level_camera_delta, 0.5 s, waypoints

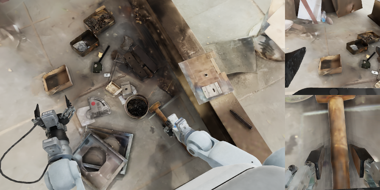R 120 1204 266, -35 82 46, 80 0 60, 41. L -333 846 272, -33 28 90, 94 2 33, 101. Camera 1206, 0 95 32, 100 0 0

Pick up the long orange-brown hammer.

R498500502499500499501
